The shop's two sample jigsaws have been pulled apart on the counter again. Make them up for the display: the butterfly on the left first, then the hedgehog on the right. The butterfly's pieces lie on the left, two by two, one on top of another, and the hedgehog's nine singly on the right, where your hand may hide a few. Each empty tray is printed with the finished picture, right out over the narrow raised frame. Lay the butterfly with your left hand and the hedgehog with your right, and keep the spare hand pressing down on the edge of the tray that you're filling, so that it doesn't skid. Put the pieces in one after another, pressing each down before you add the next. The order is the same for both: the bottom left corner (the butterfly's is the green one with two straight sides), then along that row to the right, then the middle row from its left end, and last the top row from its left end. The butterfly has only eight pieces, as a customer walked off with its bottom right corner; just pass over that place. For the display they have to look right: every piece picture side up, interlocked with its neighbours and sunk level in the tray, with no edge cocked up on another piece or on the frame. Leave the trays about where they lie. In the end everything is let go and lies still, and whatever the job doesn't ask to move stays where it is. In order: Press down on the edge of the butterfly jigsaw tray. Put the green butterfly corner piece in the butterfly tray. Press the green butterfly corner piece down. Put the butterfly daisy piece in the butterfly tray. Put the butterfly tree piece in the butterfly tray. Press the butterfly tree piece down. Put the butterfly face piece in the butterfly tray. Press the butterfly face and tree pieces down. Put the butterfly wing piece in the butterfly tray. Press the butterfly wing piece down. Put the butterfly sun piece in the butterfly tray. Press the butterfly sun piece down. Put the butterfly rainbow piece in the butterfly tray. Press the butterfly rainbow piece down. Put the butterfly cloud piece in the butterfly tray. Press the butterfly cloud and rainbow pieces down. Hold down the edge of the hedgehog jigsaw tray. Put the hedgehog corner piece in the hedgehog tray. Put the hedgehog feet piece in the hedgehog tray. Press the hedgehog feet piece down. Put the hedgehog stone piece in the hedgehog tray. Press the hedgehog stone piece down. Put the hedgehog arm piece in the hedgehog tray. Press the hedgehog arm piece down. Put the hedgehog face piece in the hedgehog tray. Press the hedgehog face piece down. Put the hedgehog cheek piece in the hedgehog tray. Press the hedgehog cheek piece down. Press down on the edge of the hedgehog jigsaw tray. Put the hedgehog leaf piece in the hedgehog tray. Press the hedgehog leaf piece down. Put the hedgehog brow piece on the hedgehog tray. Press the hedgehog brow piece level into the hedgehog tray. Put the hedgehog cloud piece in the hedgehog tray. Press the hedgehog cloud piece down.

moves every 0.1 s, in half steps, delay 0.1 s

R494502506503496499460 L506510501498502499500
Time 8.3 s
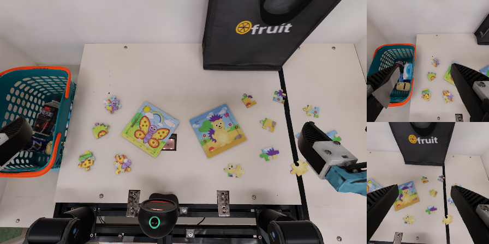C574 R563571266498566575600499504094 L420568268502563578600498499094

R488506511504492498460 L512518503496506500500
R472514525510484495460 L527540505493514500500
R459516536517476492460 L541556509488520500500
R445522546525470490460 L557576514484526499500
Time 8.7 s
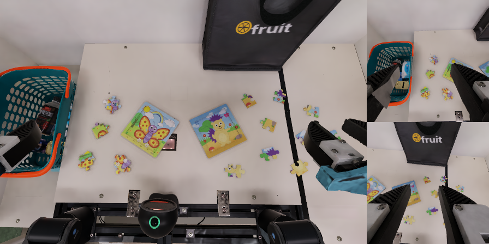C574 R560573268494566575599497510041 L422573268505566575600498495094

R437526552530466490474 L569586517481530500500
R424534554535462489491 L579602521476532501500
R414538555538460488500 L585612523472532504500
R400546546541456488500 L589618523469532509500
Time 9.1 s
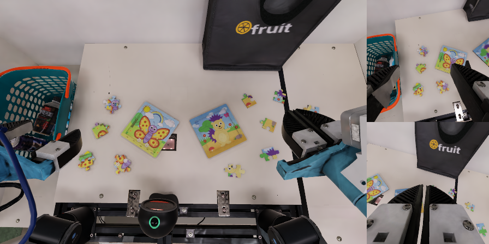C574 R549581275482556580595489529004 L434589270517576563597498477094

R395550540540454489500 L592622522466530512500
R387562526536450492500 L591622524465528514500
R382572516531448491500 L591620524467526515500
R379580497528446494500 L586612521472522515500
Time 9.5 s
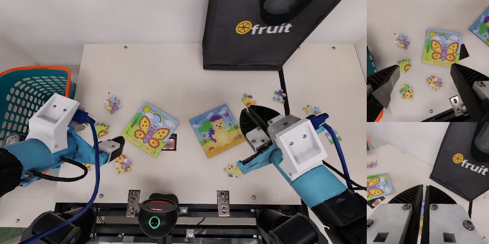C574 R532593281463543582583477550004 L449610273520589541592498460094

R376584484521444497500 L583606519474520515500
R378588469512442503500 L572590517481516512500
R377590456503442507500 L566574520486512510500
R380590439491442511500 L549546519494508506500
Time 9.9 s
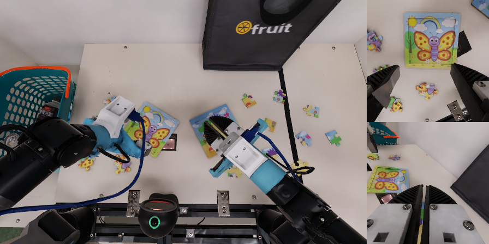C574 R515608280444539573567469568004 L459628274515596524587499450094

R386588433484446514500 L537528516499504502500
R398584429479450518500 L522512514
R406580424474454519500 L516504512
R421566430474462519500 L513498510
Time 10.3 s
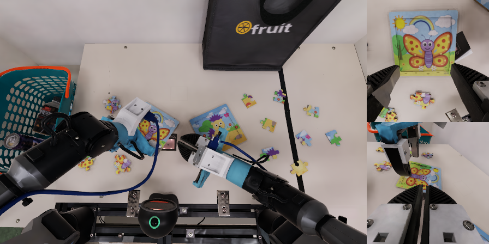C574 R495628269422542545541481589004 L465635275512598519585500447094

R432556436474468519500 L511496509
R450534455480476516500 L509496508
R462516469487484513500 L508496510
R475502484494490510500 L508496510
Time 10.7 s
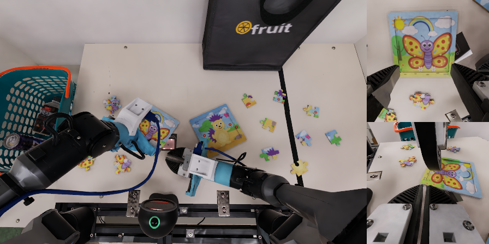C574 R486640259413542526527498596004 L465635275512597519585500447094

R484496492497494508500 L507496507
R489492498500496507500 L504496505
R491490499501498506500
R491490499
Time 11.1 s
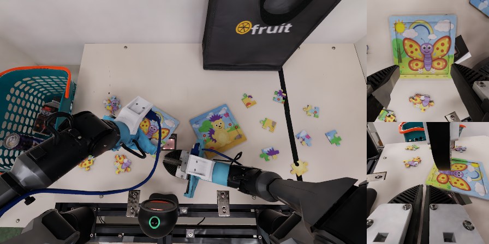C574 R484641257412541522525501597004 L466635276513597520585500447094

R493492500
R494492501
R496494502
hold
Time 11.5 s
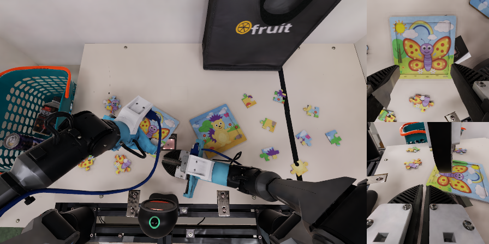C574 R483640257411540522524501597004 L466635276513597520585500447094

hold
hold
hold
R484500507 L483500501496508502460
R469500516501498503500 L465500504495512504460
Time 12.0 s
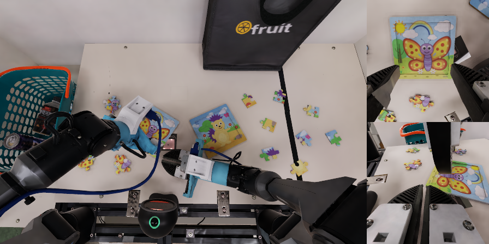C574 R482639257411539522524500597004 L466635276513597520585500447087

R457510523 L428502509490526508473
R457520527 L399504507486534510492
R472516518 L375506507483544513500
R489512510 L366508506482550514500
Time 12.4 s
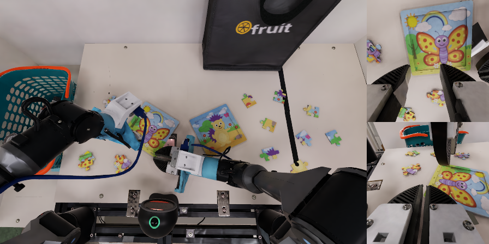C574 R475640260409537520522500598004 L454635280511598515577501436053

R501508506 L371514507483552515500
R502508504 L376524505483550515500
R502506504 L406528500486538510500
R502506504 L431528497487528509500
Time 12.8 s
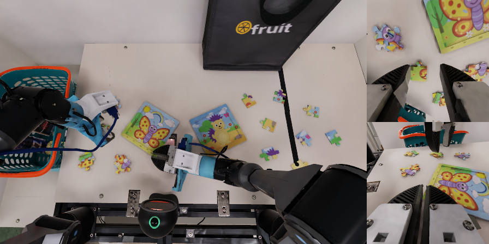C574 R474641261409537520522500598004 L433638283506600506558501418053

R503506502 L462526493491516506500
R503506502 L482522491493510503500
R502504501 L491514492496506500500
L495510490
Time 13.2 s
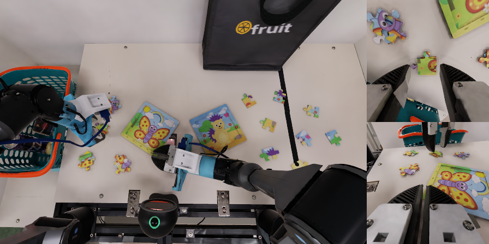C574 R475641261410538521523500597004 L426641284503600502550500414053

L497508489
L500506488
L500506488
L500506488
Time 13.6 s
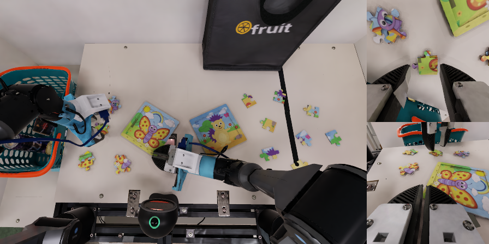C574 R475642261410538521523500597004 L426641284503600502549500413053

L502506489
L503504492
L503502495
L502502497
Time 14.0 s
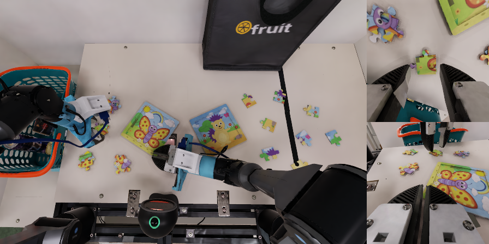C574 R475642261410538521523500597004 L426642283503600501549499413053

hold
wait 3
R500504500 L497510498502498501500
R499510502502500501500 L495522497
R497512501 L497522498
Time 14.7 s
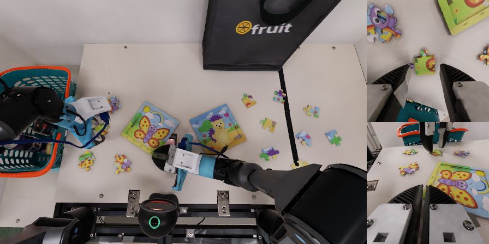C574 R475642261410539521523501597004 L426643282503600500549498413053

R497508501 L498518503
R505518496500498496500 L499508506
R513534491497498489500 L499504506
R521550489494498482500 L499502506
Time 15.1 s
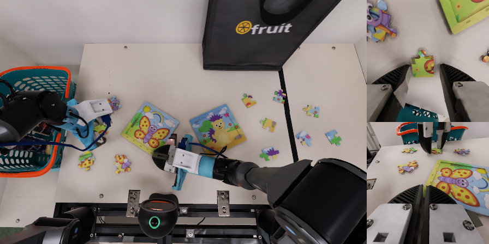C574 R475643262410538521523501597004 L426646281503600500549499413053

R528564485492498476500 L498502503
R533576481490498470500 L498502503
R540588478488498466500 L498502503
R540584478488498466500 L498502503
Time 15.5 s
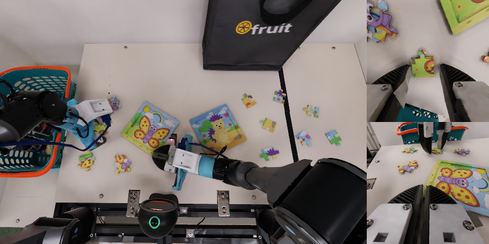C574 R475644262410538521523500597004 L426646282503600501549499413053

R539582479488498466500
R539582479487500468500
R539582479487500468500
R540582478487500468500
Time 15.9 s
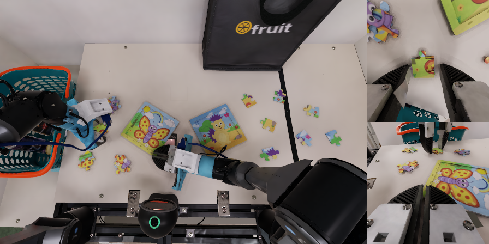C574 R475644262410539521523500597004 L426646282503600501549499413053

R540582478487500468500
R540582478487500468500
R540582481487500468500
R540582481487500468500 L500500500499500502481
R539582479487500468500 L500500500499500502481
R540582478487500468500 L500500496497500501490
R540582478487500468500 L500500496497500501495
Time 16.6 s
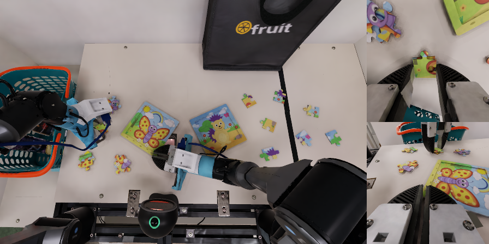C574 R475644262410539521523500597004 L425646283503600502550501413039

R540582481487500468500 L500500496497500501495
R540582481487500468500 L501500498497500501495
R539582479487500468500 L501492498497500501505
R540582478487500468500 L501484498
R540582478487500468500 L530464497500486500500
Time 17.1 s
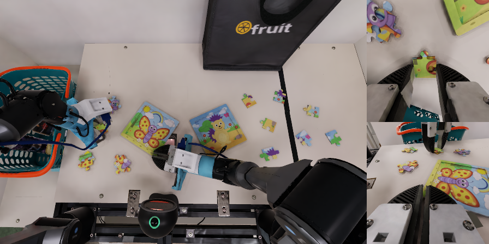C574 R475644262410539521523500597004 L425646283503600501550500413039

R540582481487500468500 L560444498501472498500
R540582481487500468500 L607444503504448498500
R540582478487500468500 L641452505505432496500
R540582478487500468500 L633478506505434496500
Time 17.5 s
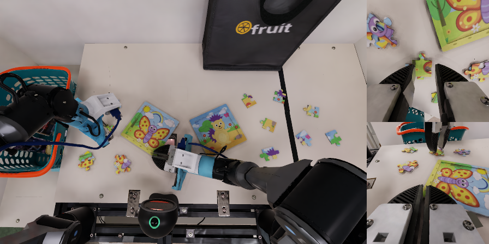C574 R475644262410539521523500597004 L436641281502600499565498424035

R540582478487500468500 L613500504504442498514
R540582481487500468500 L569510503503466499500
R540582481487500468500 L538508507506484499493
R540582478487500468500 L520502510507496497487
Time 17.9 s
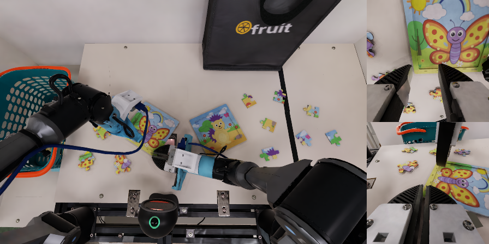C574 R475644262410539521523500597004 L452642279501600498583498445047

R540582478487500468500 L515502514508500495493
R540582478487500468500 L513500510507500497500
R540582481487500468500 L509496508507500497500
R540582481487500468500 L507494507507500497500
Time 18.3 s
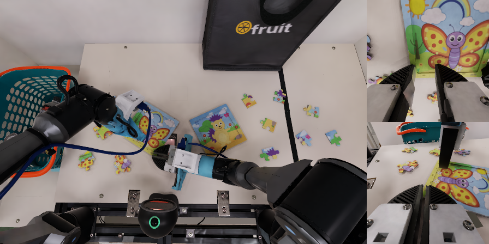C574 R475644262410539521523500597004 L454644280501600499585499447035

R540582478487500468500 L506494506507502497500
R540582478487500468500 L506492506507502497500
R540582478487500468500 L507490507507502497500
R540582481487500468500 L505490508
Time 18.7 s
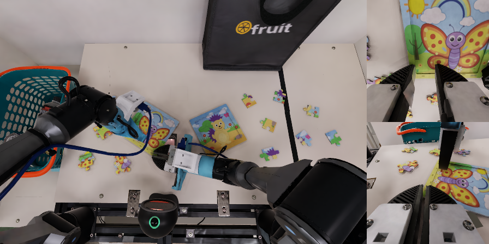C574 R475644262410539521523500597004 L454644280501600499585499447035

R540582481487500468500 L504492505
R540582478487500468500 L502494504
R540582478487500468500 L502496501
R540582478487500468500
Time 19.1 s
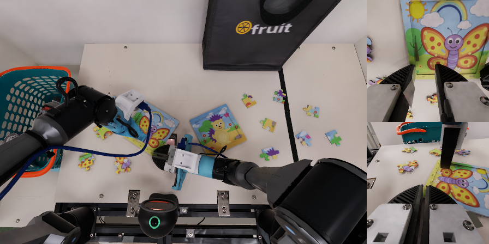C574 R475644262410539521523500597004 L455643281502600501585499447035

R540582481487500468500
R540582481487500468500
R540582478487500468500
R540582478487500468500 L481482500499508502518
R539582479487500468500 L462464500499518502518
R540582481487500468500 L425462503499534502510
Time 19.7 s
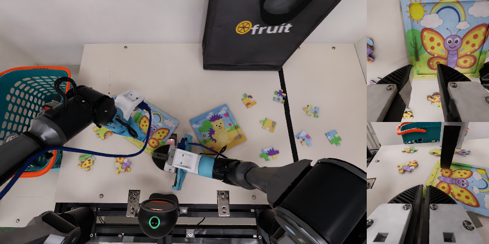C574 R475644262410539521523500597004 L454642281502600503583499445047

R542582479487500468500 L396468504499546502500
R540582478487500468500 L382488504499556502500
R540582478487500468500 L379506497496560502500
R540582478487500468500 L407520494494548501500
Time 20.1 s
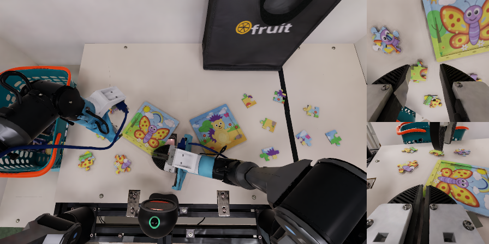C574 R475644262410539521523500597004 L437637283502600504567501425052

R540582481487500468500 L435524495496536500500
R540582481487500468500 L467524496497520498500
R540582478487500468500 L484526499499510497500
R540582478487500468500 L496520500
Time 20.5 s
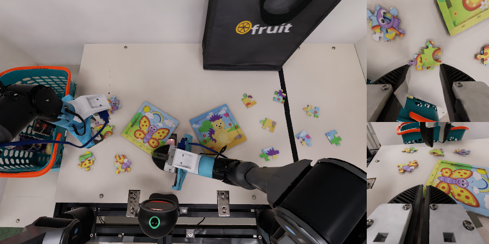C574 R475644262410539521523500597004 L426640282502600501550500413052

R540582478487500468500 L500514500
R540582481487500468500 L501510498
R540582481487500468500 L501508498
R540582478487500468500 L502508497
